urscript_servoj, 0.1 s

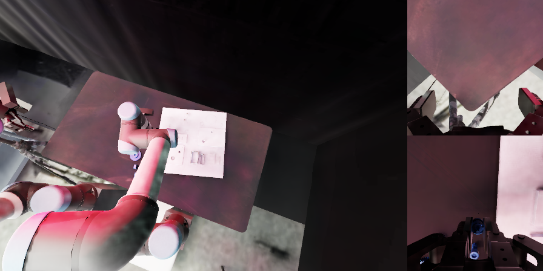R joints -162 -78 120 -132 -90 6, 412 28 70, -1 0 -100, 21 -98 -1, 12. L joints -169 -117 116 -90 -90 53, 271 440 298, 0 0 -100, -67 -75 0, 85. Camera 216 -334 976, 29 9 -95, 30 -96 0
servoj([-2.8224, -1.3672, 2.0950, -2.2960, -1.5667, 0.1025]) # right
rq_move(220) # right
servoj([-2.9489, -2.0379, 2.0301, -1.5664, -1.5692, 0.9222]) # left
rq_move(0) # left

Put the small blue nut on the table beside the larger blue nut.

servoj([-2.6737, -1.3387, 2.0608, -2.2918, -1.5664, 0.2514]) # right
rq_move(254) # right
